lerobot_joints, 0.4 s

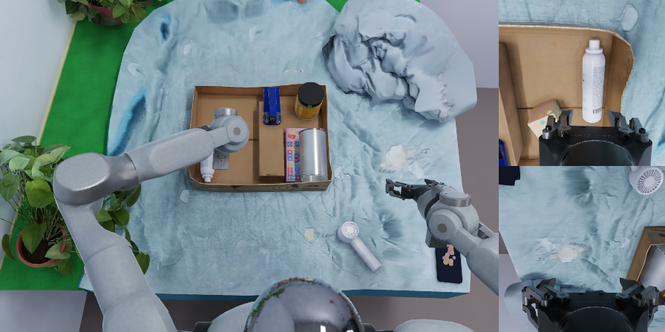R joints 14 -3 -66 131 -67 29 -43, 433 -360 215, 62 0 -79, 0 100 0, 101. L joints -18 -55 76 -88 37 -23 71, 593 175 114, 36 19 -91, -4 98 19, 57. Camera 4 60 1302, 40 0 -92, 1 -100 0
{"right_j1.pos": 13.9, "right_j2.pos": -2.8, "right_j3.pos": -65.6, "right_j4.pos": 130.8, "right_j5.pos": -67.3, "right_j6.pos": 29.4, "right_j7.pos": -43.1, "right_grip.pos": 99, "left_j1.pos": -17.5, "left_j2.pos": -55.2, "left_j3.pos": 75.5, "left_j4.pos": -88.0, "left_j5.pos": 37.4, "left_j6.pos": -22.9, "left_j7.pos": 70.5, "left_grip.pos": 56}

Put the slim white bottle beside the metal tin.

{"right_j1.pos": 13.9, "right_j2.pos": -2.8, "right_j3.pos": -65.6, "right_j4.pos": 130.8, "right_j5.pos": -67.3, "right_j6.pos": 29.4, "right_j7.pos": -43.1, "right_grip.pos": 100, "left_j1.pos": -16.1, "left_j2.pos": -56.0, "left_j3.pos": 76.5, "left_j4.pos": -85.5, "left_j5.pos": 37.9, "left_j6.pos": -24.0, "left_j7.pos": 69.4, "left_grip.pos": 56}
